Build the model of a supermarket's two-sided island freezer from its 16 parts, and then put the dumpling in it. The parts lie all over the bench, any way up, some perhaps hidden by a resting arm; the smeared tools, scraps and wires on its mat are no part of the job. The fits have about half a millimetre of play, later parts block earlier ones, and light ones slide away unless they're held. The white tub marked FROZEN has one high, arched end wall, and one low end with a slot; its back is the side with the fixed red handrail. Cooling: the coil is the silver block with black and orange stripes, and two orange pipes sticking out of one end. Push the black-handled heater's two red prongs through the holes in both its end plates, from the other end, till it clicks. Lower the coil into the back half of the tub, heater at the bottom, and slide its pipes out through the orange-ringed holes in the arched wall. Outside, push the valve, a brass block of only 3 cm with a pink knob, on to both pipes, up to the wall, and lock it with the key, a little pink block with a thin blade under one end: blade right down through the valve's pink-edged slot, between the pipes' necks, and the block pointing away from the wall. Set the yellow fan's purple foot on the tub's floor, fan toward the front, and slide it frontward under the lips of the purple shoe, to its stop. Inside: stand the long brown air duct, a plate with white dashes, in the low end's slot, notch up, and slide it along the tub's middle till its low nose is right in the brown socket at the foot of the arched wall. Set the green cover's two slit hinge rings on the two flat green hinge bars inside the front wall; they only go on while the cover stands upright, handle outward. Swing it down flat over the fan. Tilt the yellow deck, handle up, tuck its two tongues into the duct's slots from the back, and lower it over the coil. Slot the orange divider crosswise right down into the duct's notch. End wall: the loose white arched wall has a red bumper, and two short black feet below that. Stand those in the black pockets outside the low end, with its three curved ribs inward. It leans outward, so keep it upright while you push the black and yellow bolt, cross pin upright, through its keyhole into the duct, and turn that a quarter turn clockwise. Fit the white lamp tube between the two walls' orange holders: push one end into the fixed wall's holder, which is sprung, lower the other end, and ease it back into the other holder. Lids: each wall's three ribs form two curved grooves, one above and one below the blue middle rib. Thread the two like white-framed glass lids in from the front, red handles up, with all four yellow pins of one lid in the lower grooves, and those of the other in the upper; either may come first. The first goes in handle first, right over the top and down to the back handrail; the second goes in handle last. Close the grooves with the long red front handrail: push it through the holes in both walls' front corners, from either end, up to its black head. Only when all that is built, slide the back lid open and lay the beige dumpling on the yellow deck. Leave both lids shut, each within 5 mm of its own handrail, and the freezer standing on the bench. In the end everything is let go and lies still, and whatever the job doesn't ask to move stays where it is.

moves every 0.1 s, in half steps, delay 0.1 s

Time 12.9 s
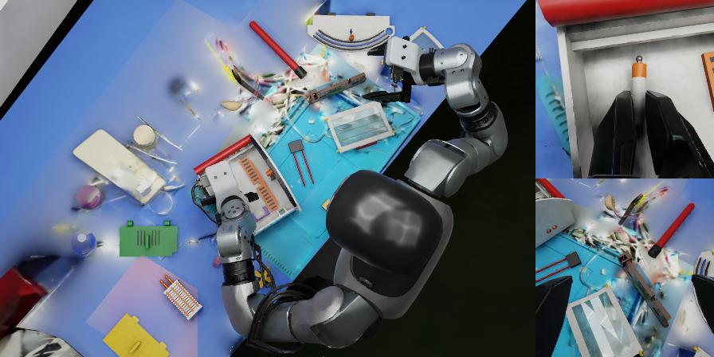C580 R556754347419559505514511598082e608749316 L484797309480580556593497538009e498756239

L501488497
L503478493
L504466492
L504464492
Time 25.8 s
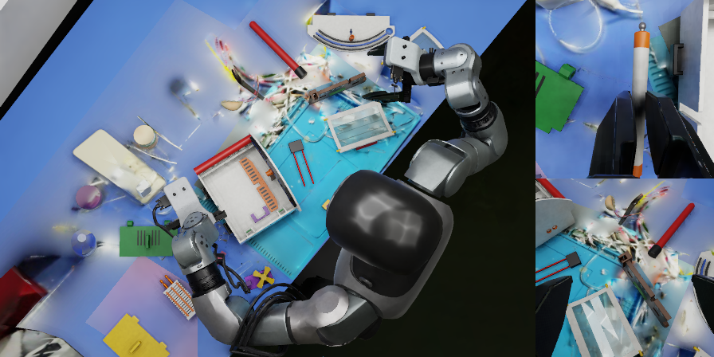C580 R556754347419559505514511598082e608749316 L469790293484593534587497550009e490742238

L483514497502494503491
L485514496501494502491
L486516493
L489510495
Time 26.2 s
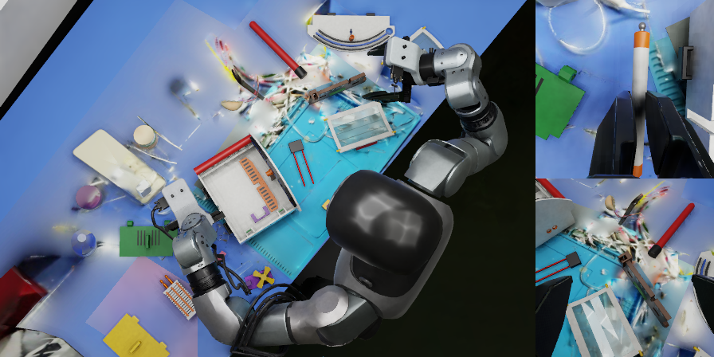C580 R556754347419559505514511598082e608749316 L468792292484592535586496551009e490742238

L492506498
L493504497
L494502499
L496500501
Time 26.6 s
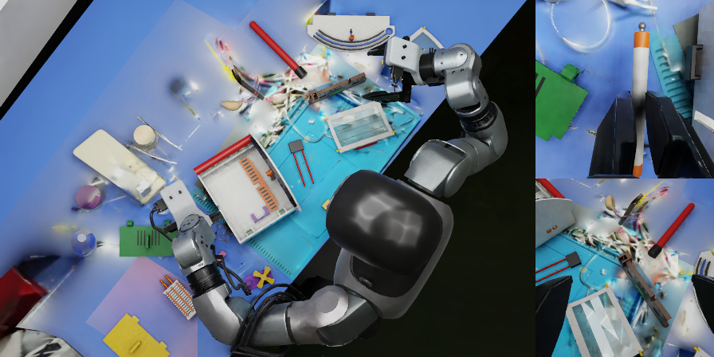C580 R556754347419559505514511598082e608749316 L467794292484593534586496552009e490743238

L496500498
L494500499
L496500501
L494500499
L494500499
L496500501
L494500499
L494500499
L496500501
L497512499
L497522499
L496528501
L496526501
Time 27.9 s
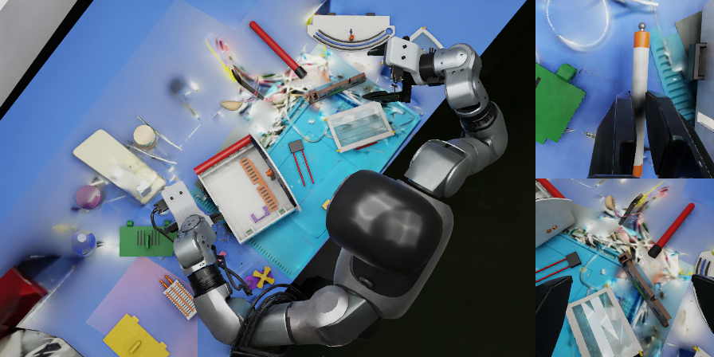C580 R556754347419559505514511598082e608749316 L467796292484593534586496552009e490743238

L494522499
L494514499
L494512499
L496516501
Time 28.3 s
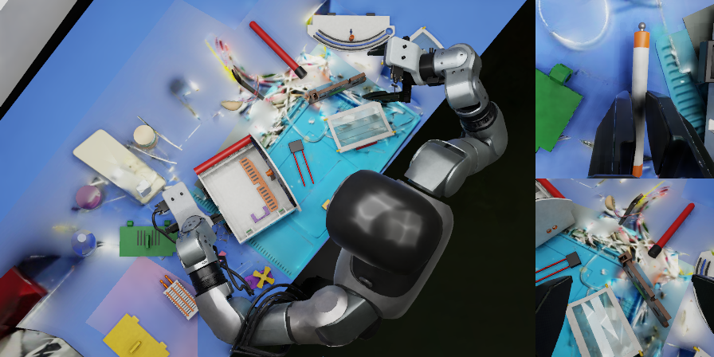C580 R556754347419559505514511598082e608749316 L467799292484592534585496552010e491745238

L497518499
L497518499
L496512498
L496506501
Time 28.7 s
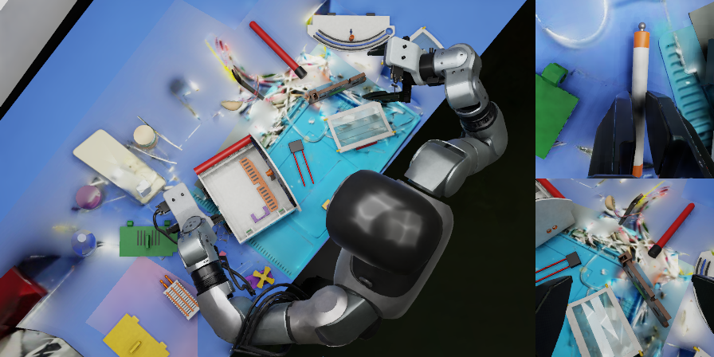C580 R556754347419559505514511598082e608749316 L467801292484592534585496552010e491746238

L496502498
L496502498
hold
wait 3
L497502499499498503523
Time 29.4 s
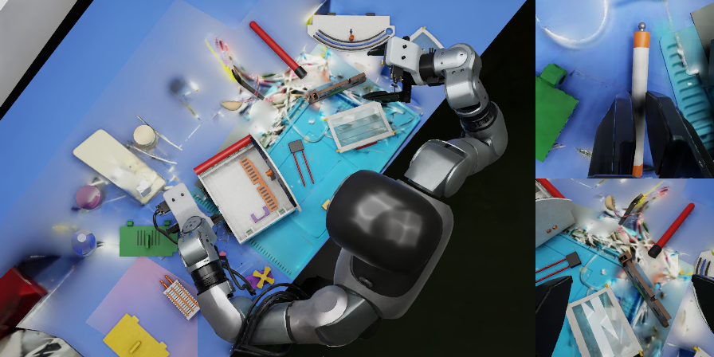C580 R556754347419559505514511598082e608749316 L467802292484592534585496552010e491746238

L497502499499498503523
L499500498500500500516
hold
hold
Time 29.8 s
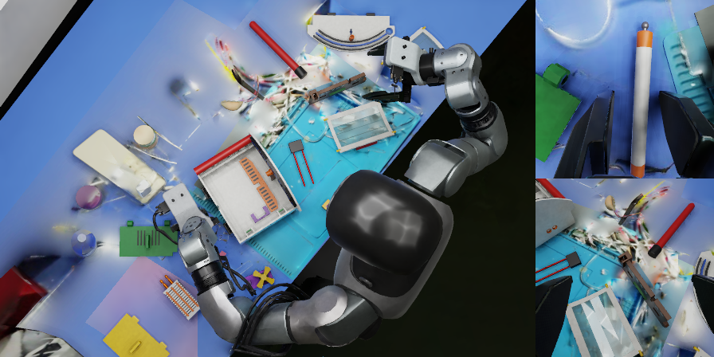C580 R556754347419559505514511598082e608749316 L467802292482592534585497552031e491746238

hold
hold
L502486496
L506472491
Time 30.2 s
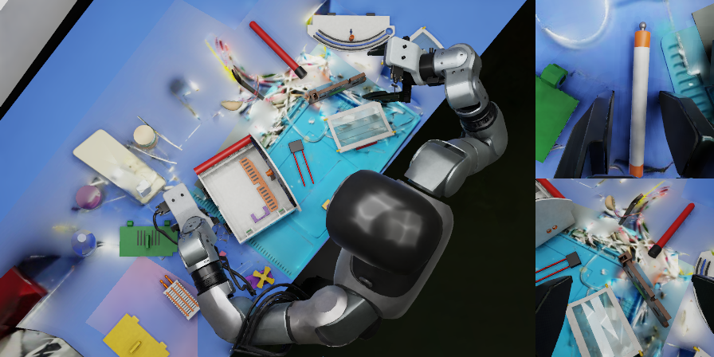C580 R556754347419559505514511598082e608749316 L467802292483592535585496552031e491746238

L512462489
L514462488
L512476492
L508490497
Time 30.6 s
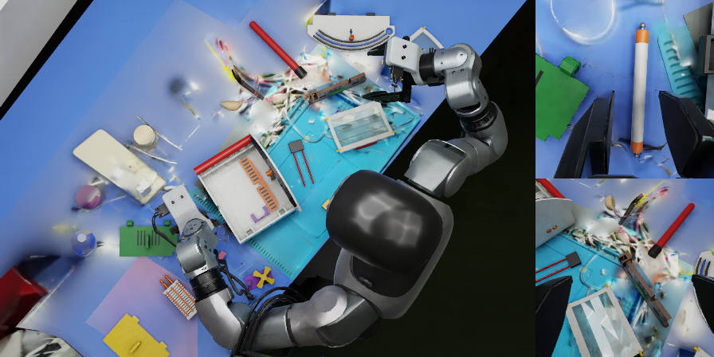C580 R556754347419559505514511598082e608749316 L467796290482592535585497552031e491744235

L506498498
L504500499
L504500499
hold
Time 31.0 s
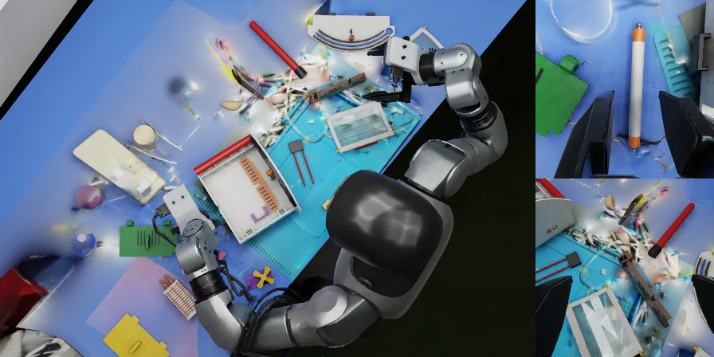C580 R556754347419559505514511598082e608749316 L468795290482592535585497552031e491744235

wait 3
L506484498499516498500
L510470501500532500500
L514462503499542503500
L519466504498544501500
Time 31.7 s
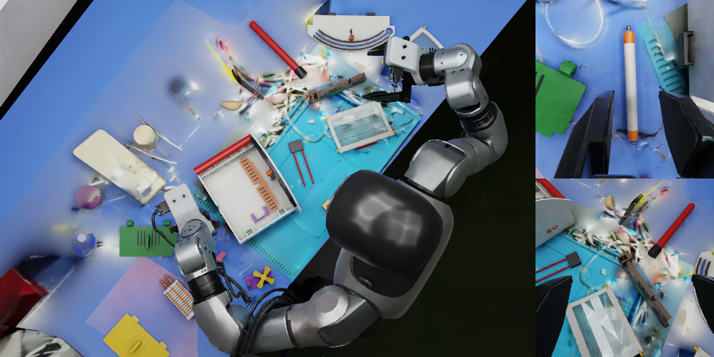C580 R556754347419559505514511598082e608749316 L469791290487592537591495542031e490741234

L526468509497546499494
L527472511497546499494
L532476515497546499490
L532478519498544501493
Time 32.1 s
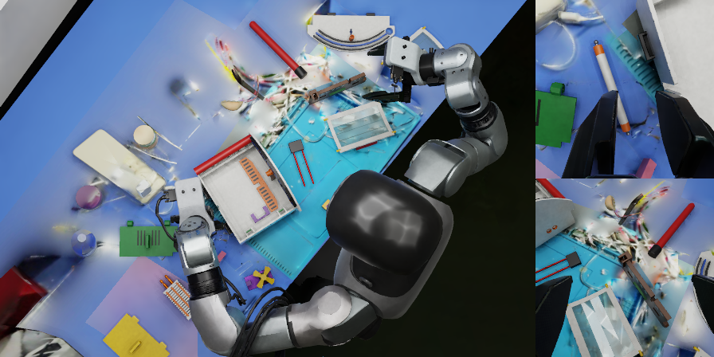C580 R556754347419559505514511598082e608749316 L475785292499592539599494516024e488734235

L533478528499544503491
L535482532500544500493
L539486537500546500492
L539490537500546500495
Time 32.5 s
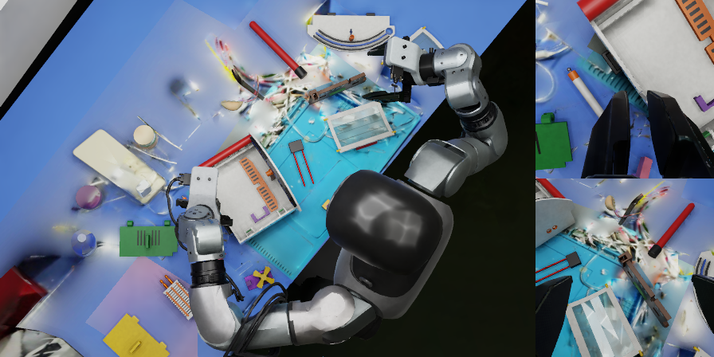C580 R556754347419559505514511598082e608749316 L482781296510592537599494489012e487730238

L537492538501546502495
L537496538501544502500
L534500537501544502495
L534502537501544502500
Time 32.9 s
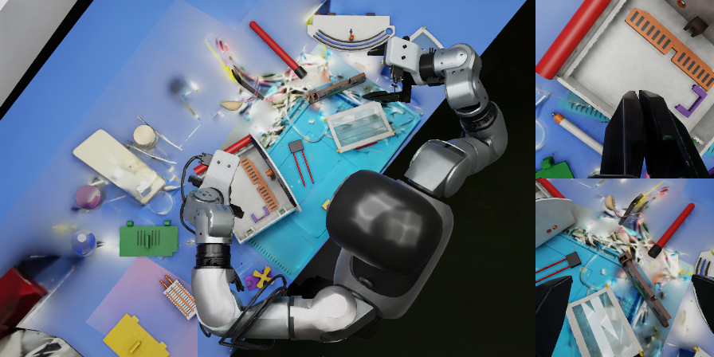C580 R556754347419559505514511598082e608749316 L490780302521592533592493462001e487728244

L532504537501544502500
L532508537501544502500
L528512534503546501500
L524516529504544502500
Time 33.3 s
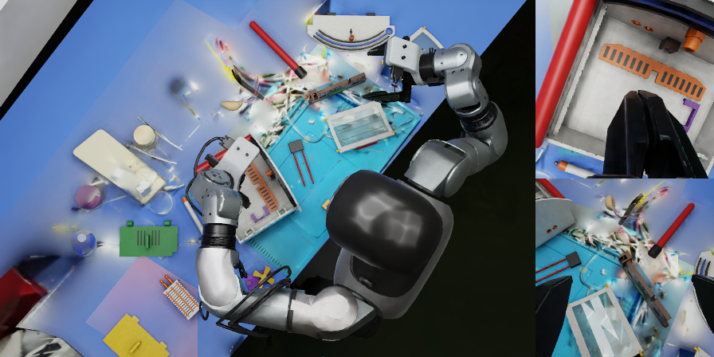C580 R556754347419559505514511598082e608749316 L497781307529592527581492441000e488728251

L511510519502530503500
L508512516502528503500
L507514514501528502500
L511514517502528503500
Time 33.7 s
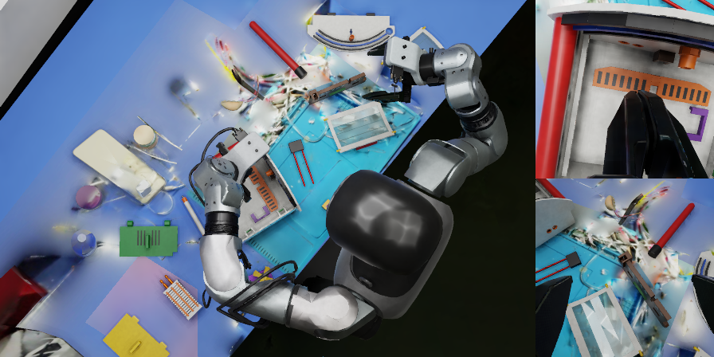C580 R556754347419559505514511598082e608749316 L500784310535591521567491426000e489730256

L503510508501518502500
L502512503501514502500
L502514503501516502500
L505514504499518503500
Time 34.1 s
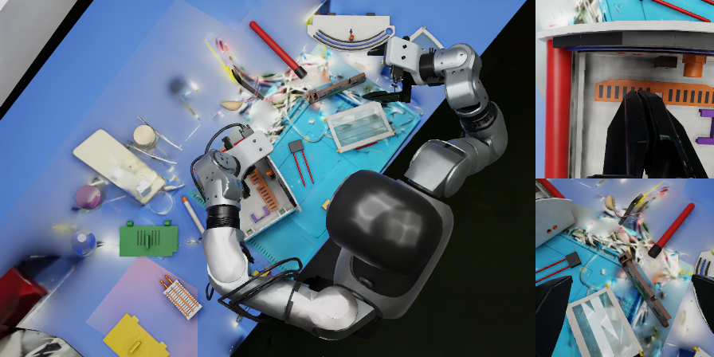C580 R556754347419559505514511598082e608749316 L502786311538591517556492418000e491732259

L503514505499518503500
L502514503500518500500
L501512502500514500500
L498506501501508502500
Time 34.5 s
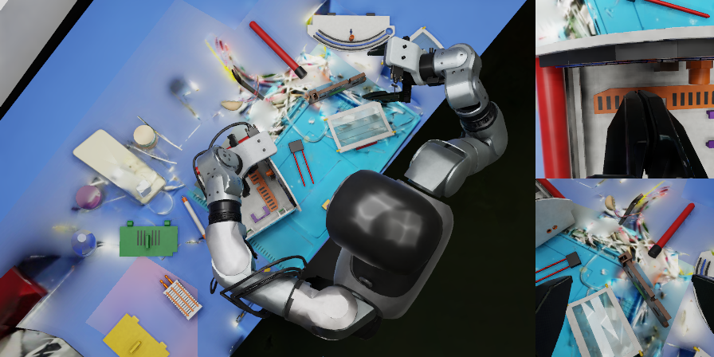C580 R556754347419559505514511598082e608749316 L503789312540591514548492413000e492733262

hold
hold
hold
L501510502
L505520504
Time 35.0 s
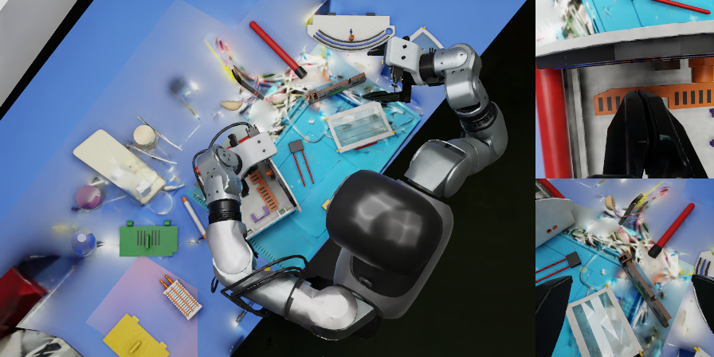C580 R556754347419559505514511598082e608749316 L503789312540591513546492411000e493734262

L508526504499502503500
L506526506
L506526506
L508526504
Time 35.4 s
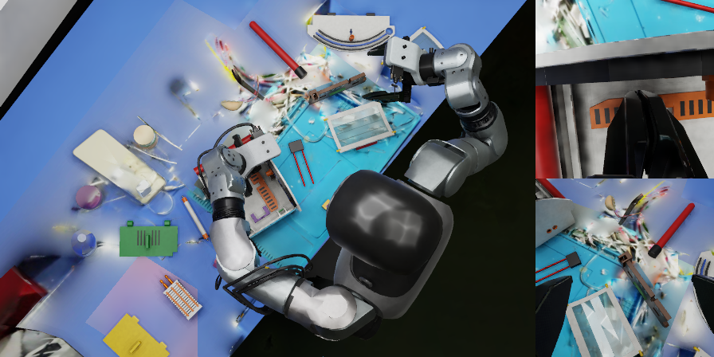C580 R556754347419559505514511598082e608749316 L505794312539591512545492411000e494736264

L505520504
L502512503
L498506501
L497504499
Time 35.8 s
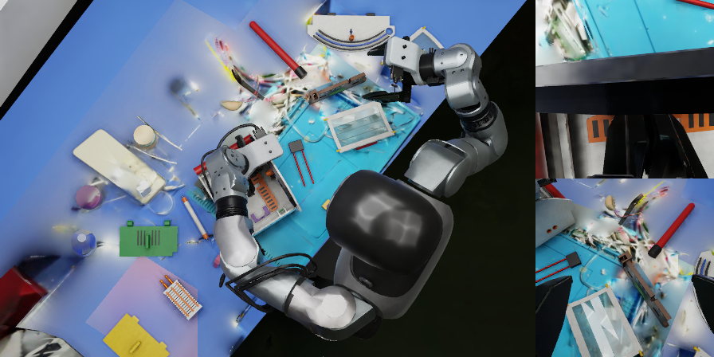C580 R556754347419559505514511598082e608749316 L506797313539591512545492411000e495738264

L491502494
L484502491
L481500489
L478502486
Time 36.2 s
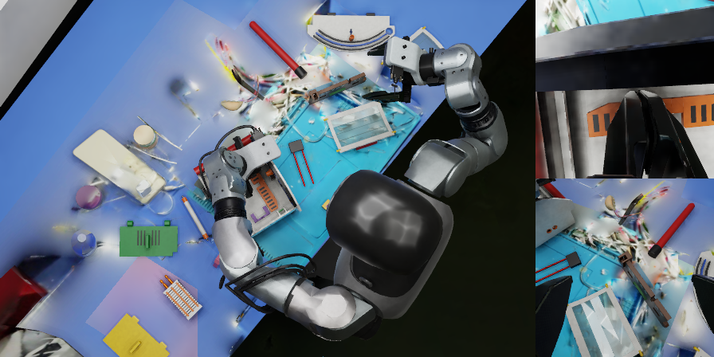C580 R556754347419559505514511598082e608749316 L505797312539591513545493411000e495738264

L477502484
L478502486
L478500486
L478500486
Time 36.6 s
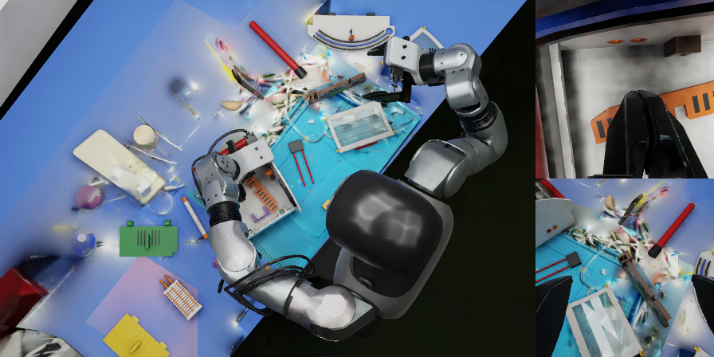C580 R556754347419559505514511598082e608749316 L501797310539591513545493411000e494738262

L486492490
L494482494
L499474498
L501468502
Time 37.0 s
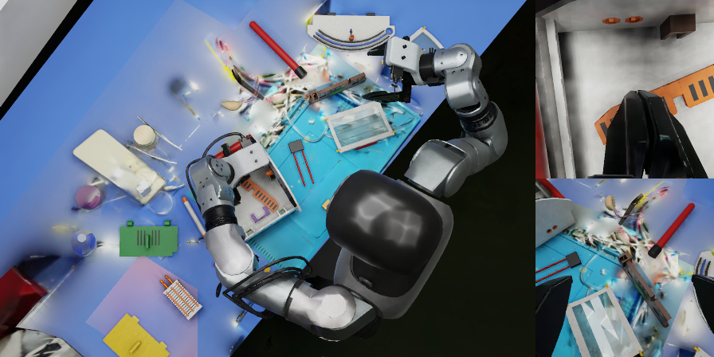C580 R556754347419559505514511598082e608749316 L499796308539591512545493411000e493738261

L502478503
L502488503
L499494503
L499494503
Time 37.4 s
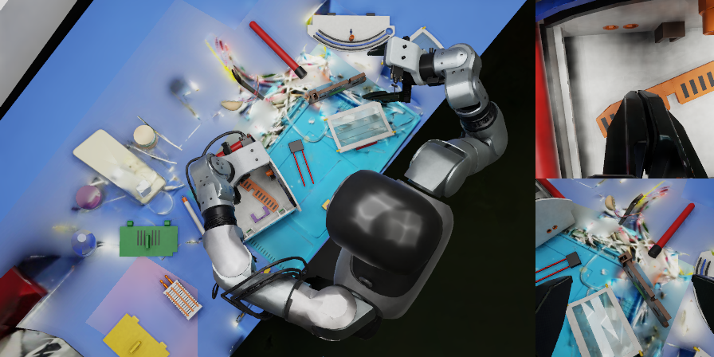C580 R556754347419559505514511598082e608749316 L499793308538592512544493411000e492736261

L499494503
L499494503
L498494504
L498494504
L498494504
L498494504
L498494504
L498494504
L499494503
L499494503
L498494501506514506514
L496494501511528509506
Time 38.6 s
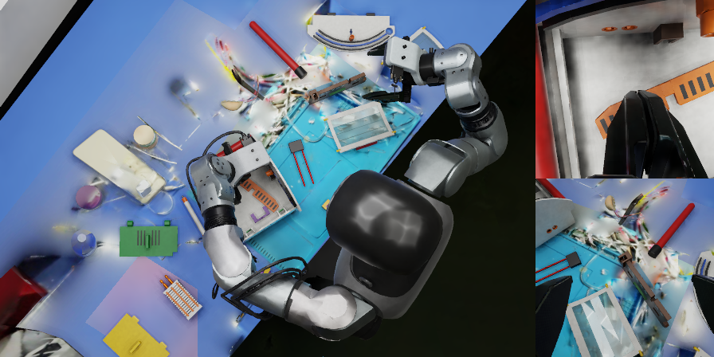C580 R556754347419559505514511598082e608749316 L499793308539591512544493410002e492736260

L494492499513540513500
L492490498514542514500
L491486497513542516516
L491486497513542516516
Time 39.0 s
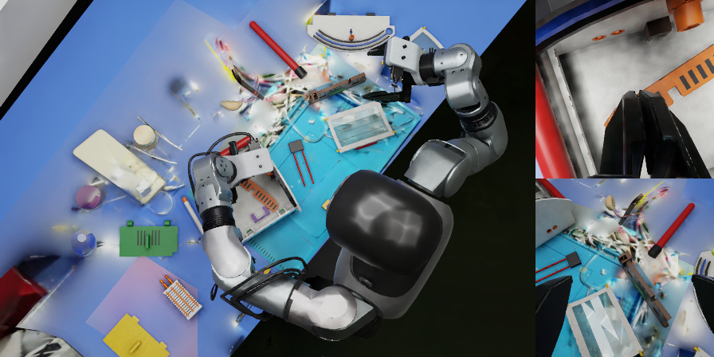C580 R556754347419559505514511598082e608749316 L499792308536593511523502403006e492735260

L491486497509540518519
L491488497508540519512
L491488497507540517517
L491488497505542518512
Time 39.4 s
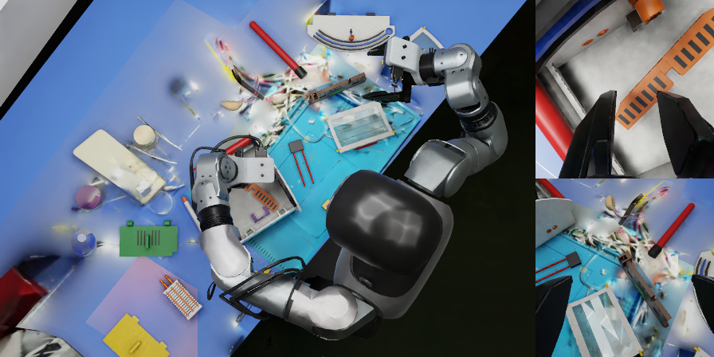C580 R556754347419559505514511598082e608749316 L497791306529595508498509400031e492733261

L492488498503542519511
L493490497503542519506
L492492496502540521500
L493492497500540522500
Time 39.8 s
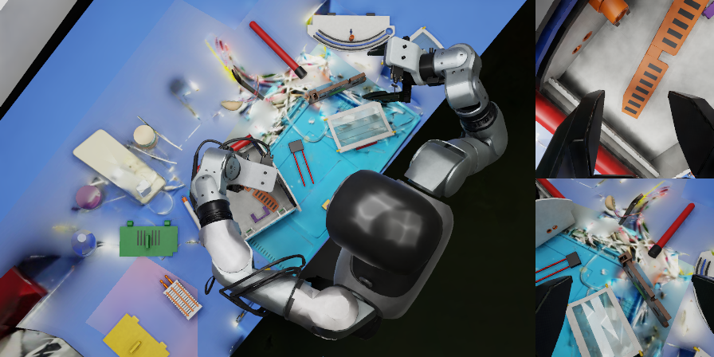C580 R556754347419559505514511598082e608749316 L495789305520598504473510404044e492731263

L494494499498540523500
L494498499498540523500
L493500497497540524500
L493500497494538523500
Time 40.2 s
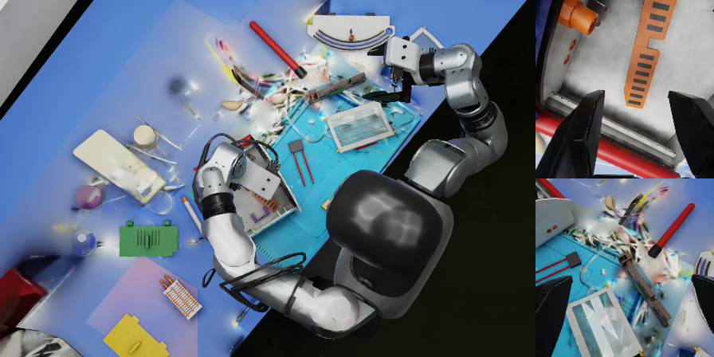C580 R556754347419559505514511598082e608749316 L494789305507600501450504414044e493729265

L494500499496526515500
L494500499498512508500
L493498500
L497496502
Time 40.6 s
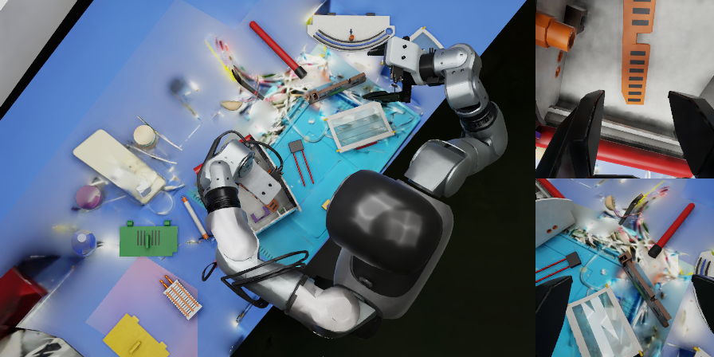C580 R556754347419559505514511598082e608749316 L493789305500600498438498422044e494728267

L497496502
L497496502
L494496502
L492496503
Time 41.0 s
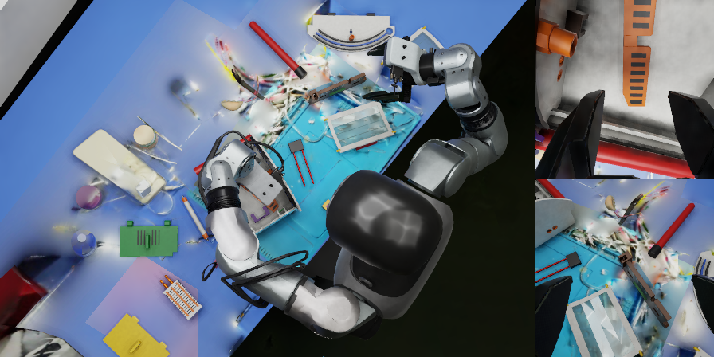C580 R556754347419559505514511598082e608749316 L493789305500600498437498423044e494728267

L494496502
L494496502
L494496502
L492496503
L492496503
L496498501
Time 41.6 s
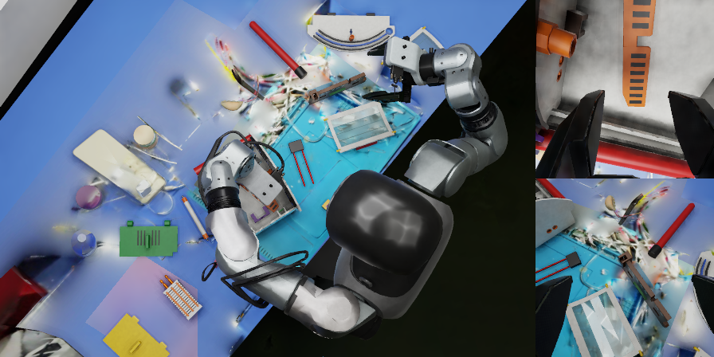C580 R556754347419559505514511598082e608749316 L493789305500600498437498423044e494728267

L500500500500500500500
hold
hold
hold
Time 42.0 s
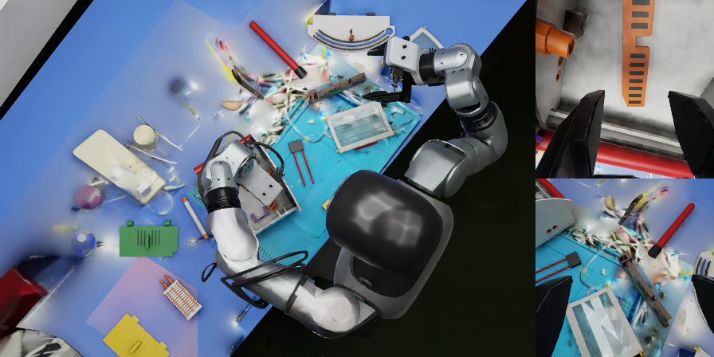C580 R556754347419559505514511598082e608749316 L493789304500600498437498423044e494728266

hold
L497512502
L495524503501498502500
L494520502
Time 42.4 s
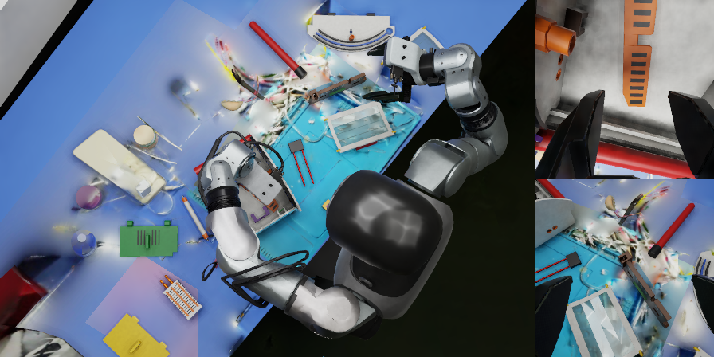C580 R556754347419559505514511598082e608749316 L493790305500600498437499422044e495728267

L492520498
L496522501
L497524499
L496514498
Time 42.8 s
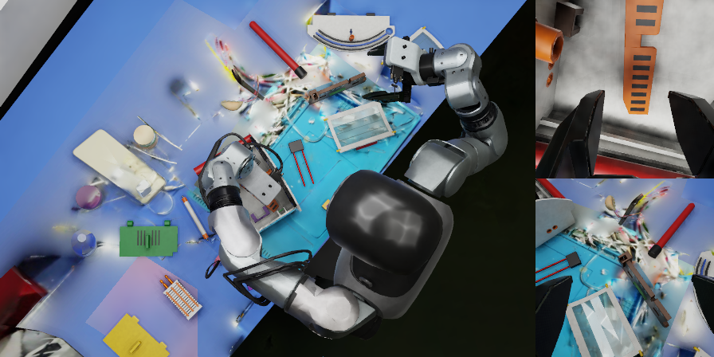C580 R556754347419559505514511598082e608749316 L493794305499600499438499422044e495730268

L495512496
L498516497
L498520497
L499518498
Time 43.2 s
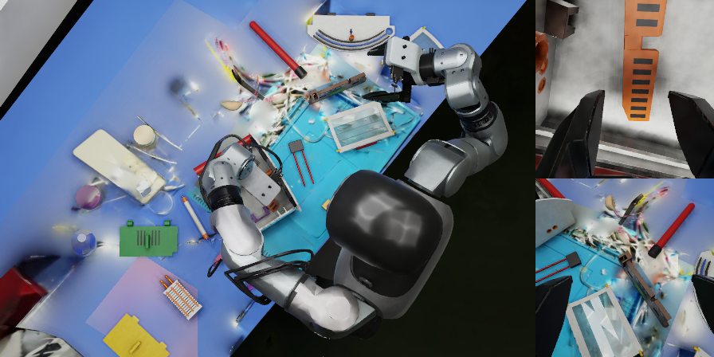C580 R556754347419559505514511598082e608749316 L493797305499600499438499422044e496732268

L498514497
L498508497
L498504497
L498502497
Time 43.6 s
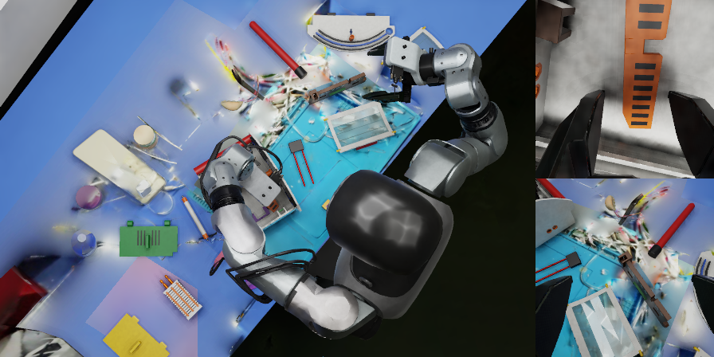C580 R556754347419559505514511598082e608749316 L493798305499600499438499422044e497733269

L498502497
hold
L498502497
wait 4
L500502500500500500460
L500502500500500500460
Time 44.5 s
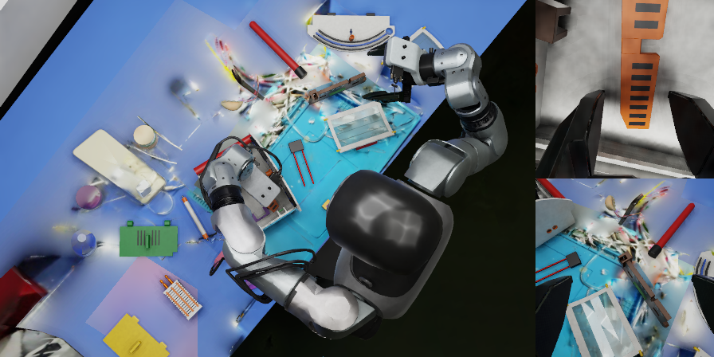C580 R556754347419559505514511598082e608749316 L492799305499600499438498422045e497733269

L500500500500500500470
L502500499500500500478
L502500499500500500478
L500500500500500500478
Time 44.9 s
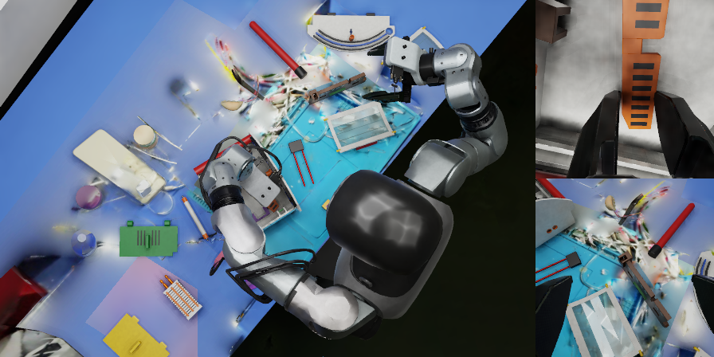C580 R556754347419559505514511598082e608749316 L492799305499600499437498422023e497733269

L498486501
L498474501
L501462502
L498460501
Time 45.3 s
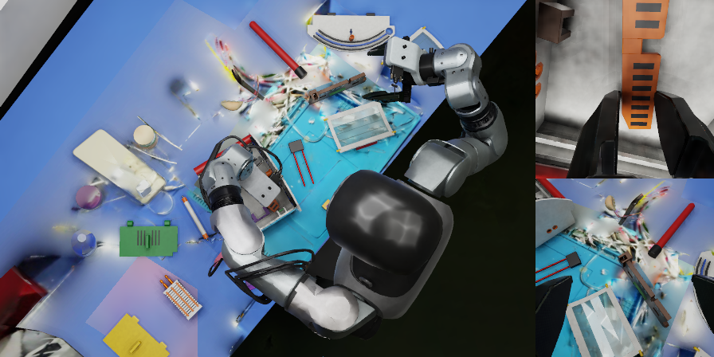C580 R556754347419559505514511598082e608749316 L492797305499600498437498422023e496732269

L503472505
L502484506
L499492506
L496492505
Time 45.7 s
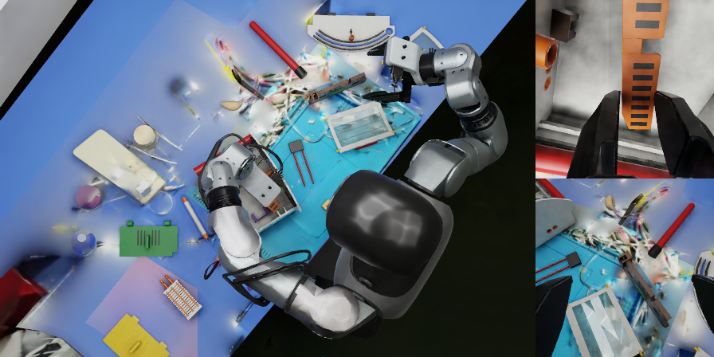C580 R556754347419559505514511598082e608749316 L493793304499600497436498423023e495730268

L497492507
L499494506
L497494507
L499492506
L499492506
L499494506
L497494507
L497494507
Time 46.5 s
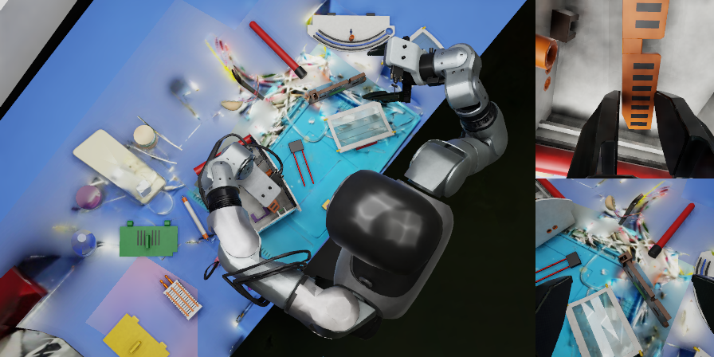C580 R556754347419559505514511598082e608749316 L493793304500600497436498423023e494729266

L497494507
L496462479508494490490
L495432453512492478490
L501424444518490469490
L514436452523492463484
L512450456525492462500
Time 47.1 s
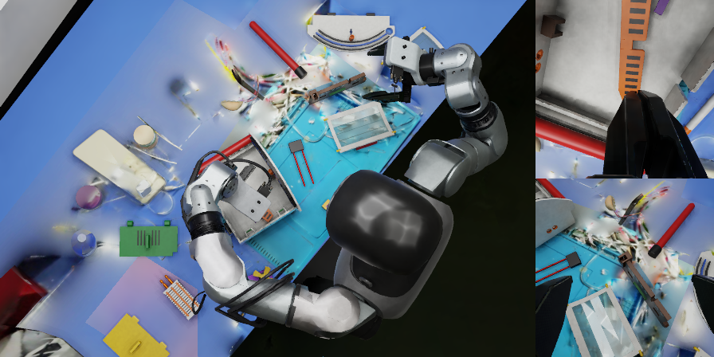C580 R556754347419559505514511598082e608749316 L490784295511599504444510418000e489725255

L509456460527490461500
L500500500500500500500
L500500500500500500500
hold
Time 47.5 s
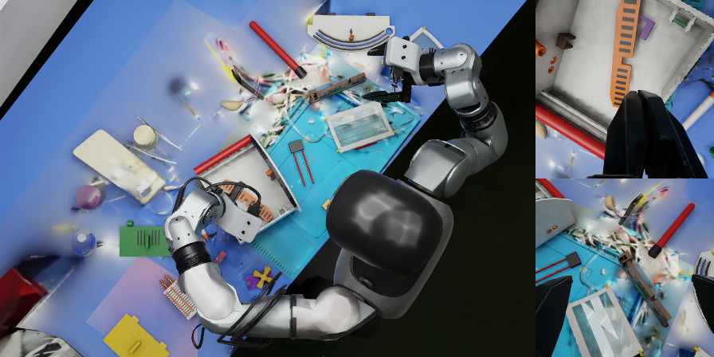C580 R556754347419559505514511598082e608749316 L490780289525596513450525417000e486723245

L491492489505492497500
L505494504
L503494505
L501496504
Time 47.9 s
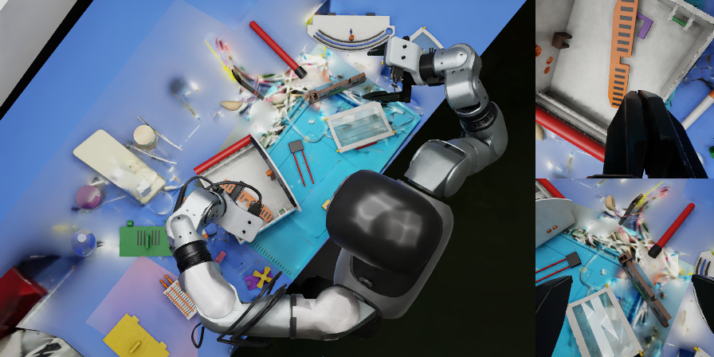C580 R556754347419559505514511598082e608749316 L490781289523596512450523417000e486723245

L501496504
L503492505507484493514
L505490504511470488506
L506488508513458484500
L508488512513458484500
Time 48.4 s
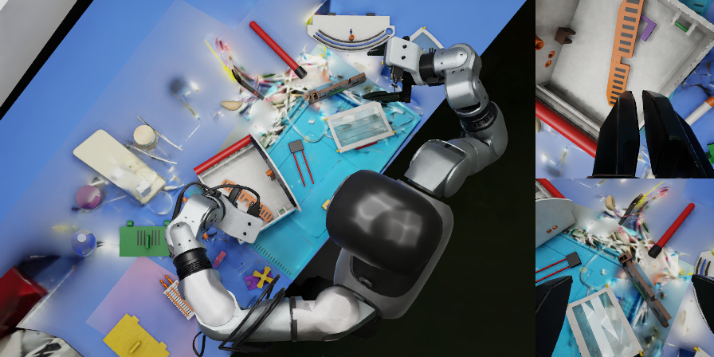C580 R556754347419559505514511598082e608749316 L490780288526595518459527413005e486723241

L506490513513456484500
L505492511513456484500
L507492510514456486505
L507492510514456486505
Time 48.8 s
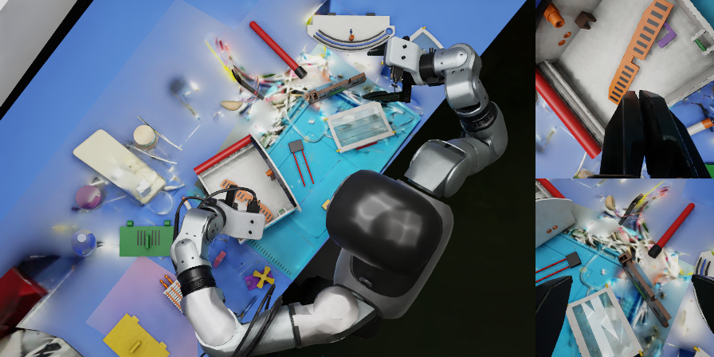C580 R556754347419559505514511598082e608749316 L492780289528592529482534408002e487723235

L507494510513456487506
L507496510512456485505
L507496510512456485506
L506496508512456485500
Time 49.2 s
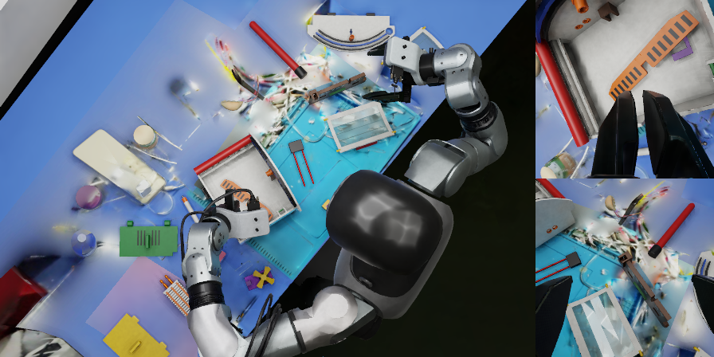C580 R556754347419559505514511598082e608749316 L494780290525586544513542410009e488723228

L507498507513456487506
L506500506513456487500
L506500506513456487506
L506500506510456486505
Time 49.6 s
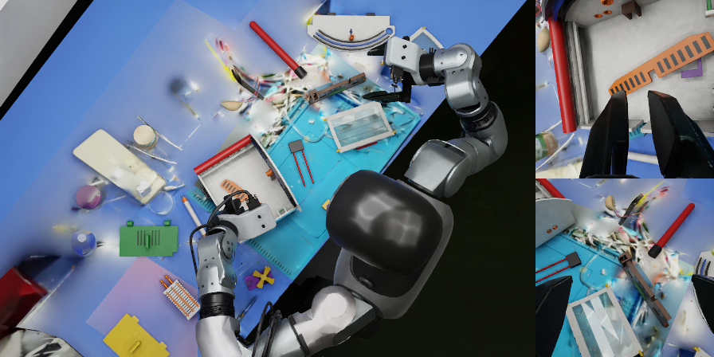C580 R556754347419559505514511598082e608749316 L495780291520582554536545418015e490724224

L506502506510456486507
L508504504510456486505
L507504503510456486506
L506504501510456486500
